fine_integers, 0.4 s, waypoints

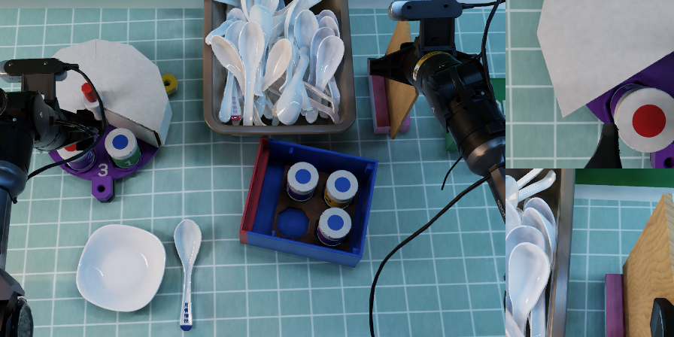R 524 -187 178, 64 3 -77, 4 -100 0, 5. L 430 309 123, 30 1 -95, 2 -100 0, 59. Camera 53 40 1034, 33 0 -94, -1 -100 0
52428,-18690,17806,-29369,-496,-10670,488,42984,30883,12312,-30971,-356,-4720,5899

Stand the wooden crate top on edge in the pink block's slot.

52574,-18753,16983,-29405,-514,-10731,0,42984,30883,12312,-30971,-356,-4721,5988
